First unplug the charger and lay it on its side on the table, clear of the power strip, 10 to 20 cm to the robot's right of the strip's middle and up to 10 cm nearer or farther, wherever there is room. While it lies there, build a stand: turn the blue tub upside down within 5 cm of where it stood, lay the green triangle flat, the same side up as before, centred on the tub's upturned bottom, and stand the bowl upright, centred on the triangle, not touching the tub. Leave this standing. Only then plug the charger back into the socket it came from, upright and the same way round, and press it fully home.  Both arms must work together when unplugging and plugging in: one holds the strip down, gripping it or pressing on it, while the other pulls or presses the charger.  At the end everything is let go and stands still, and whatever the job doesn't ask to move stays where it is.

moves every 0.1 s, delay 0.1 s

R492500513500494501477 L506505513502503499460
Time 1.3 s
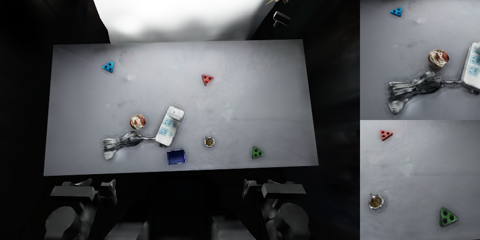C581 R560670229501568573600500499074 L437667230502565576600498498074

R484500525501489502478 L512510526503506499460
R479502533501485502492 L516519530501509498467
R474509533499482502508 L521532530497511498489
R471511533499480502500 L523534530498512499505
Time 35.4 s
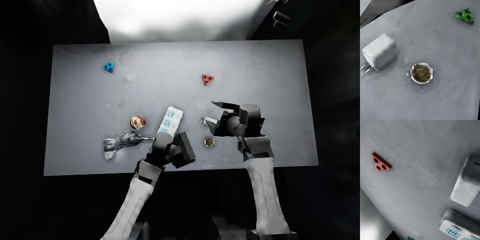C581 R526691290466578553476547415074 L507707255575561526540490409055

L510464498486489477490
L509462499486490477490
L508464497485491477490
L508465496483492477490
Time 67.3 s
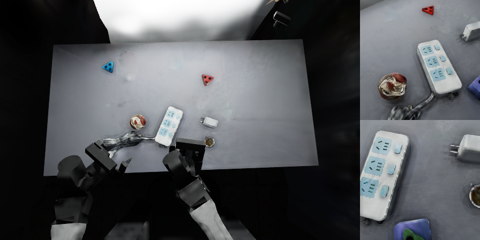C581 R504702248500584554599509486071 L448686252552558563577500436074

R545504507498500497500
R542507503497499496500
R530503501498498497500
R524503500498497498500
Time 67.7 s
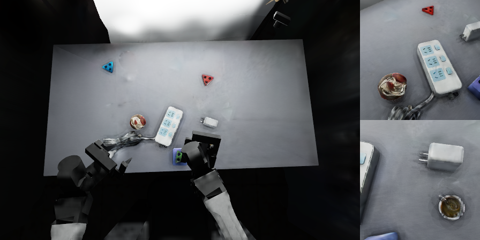C581 R517704252505586551598505483070 L448686252552558563577500436074

R521506498498497498500
R522509498497498498500
R521510498497499498500
R518509498498499498500
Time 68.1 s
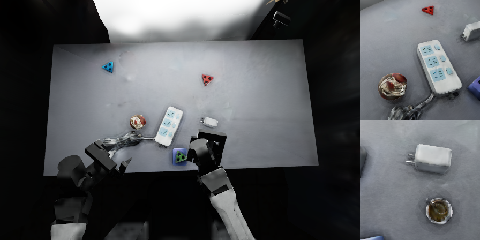C581 R521706252505587549599504484070 L448686252552558563577500436074

R516511497497499498500
R513510496498499498500
R513510497498499498500
R514511496497499498500
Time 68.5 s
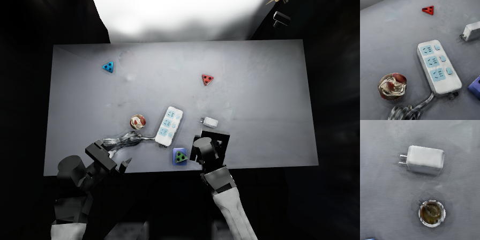C581 R523707252505588548599503484070 L448686252552558563577500436074

R515512497497499498500
R515512497497499498500
R512512496497499498500
R510510496498499498500
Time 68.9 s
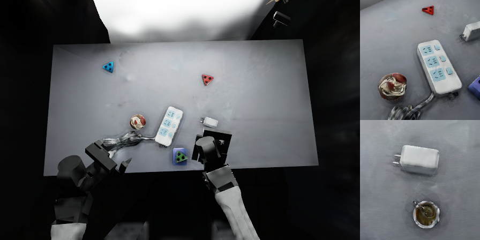C581 R525708252506588547599502484070 L448686252552558563577500436074

R509509496
R508508496
R508507496
R508507496
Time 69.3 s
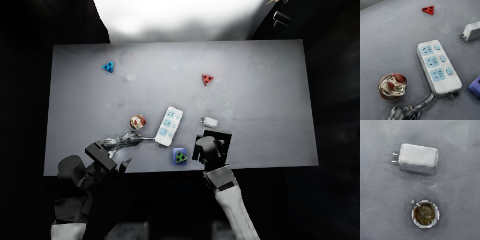C581 R526709252506588547599502484070 L448686252552558563577500436074

R507505497
R504501499
hold
hold
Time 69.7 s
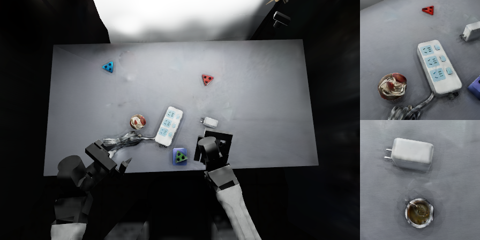C581 R528711251507589545599500485070 L448686252552558563577500436074

R500498500
R500498500
R500497501
R500497501
R500497501
R500497501
R500497501
R500497501
R500497501
R499497501
R499497501
R499497501
R499497501
R499497501
R499497501
R500502509501493501500
R501506517502486501500
R503510524503481500500
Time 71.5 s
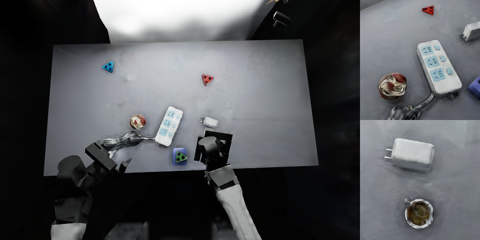C581 R528710253504588548599502489070 L448686252552558563577500436074

R503516524502478499500
R502522524501476498500
R502525522500477498500
R501521516500482498500
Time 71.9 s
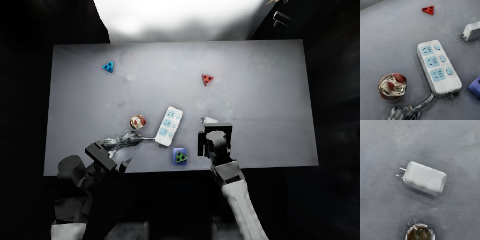C581 R529712260495586552600502507070 L448686252552558563577500436074

R499517509499488498500
R497515505498493499500
R498518503497496499500
R498522503496498499500
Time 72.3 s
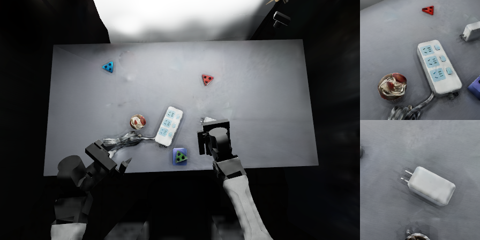C581 R530714262490586551598501518070 L448686252552558563577500436074

R499521502496499499500
R499520503497499499500
R499519502497499499500
R500520502497499499500
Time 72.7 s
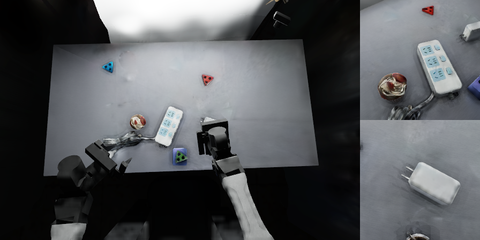C581 R530717262490587549598501519070 L448686252552558563577500436074

R500522501496499498500
R500523501496499498500
R500521501496500499500
R500517501497500499500
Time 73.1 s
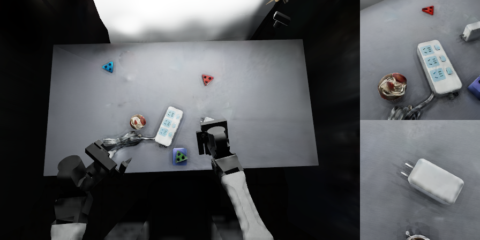C581 R530720261490588547598501519070 L448686252552558563577500436074

R500514502
R500513502
R500513502
R500513502
R500511502
